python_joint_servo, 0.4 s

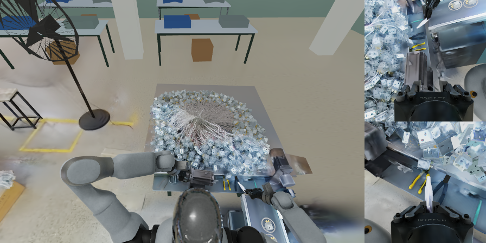R joints -151 20 91 116 58 -30 -23, 357 -405 102, 52 31 -80, 48 -88 -3, 12. L joints 95 58 -69 -126 -90 22 24, 346 -12 305, 17 -47 -86, -96 12 -25, 41. Camera -129 46 1280, 69 0 -72, 2 -100 2
right.servo_j([-2.632, 0.342, 1.586, 2.027, 1.012, -0.529, -0.408])
right.gripper.move(0.012)
left.servo_j([1.659, 1.017, -1.197, -2.191, -1.564, 0.378, 0.426])
left.gripper.move(0.041)

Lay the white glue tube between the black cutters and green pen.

right.servo_j([-2.587, 0.061, 1.469, 1.837, 1.399, -0.708, -0.048])
right.gripper.move(0.000)
left.servo_j([1.648, 1.026, -1.186, -2.191, -1.568, 0.370, 0.426])
left.gripper.move(0.042)
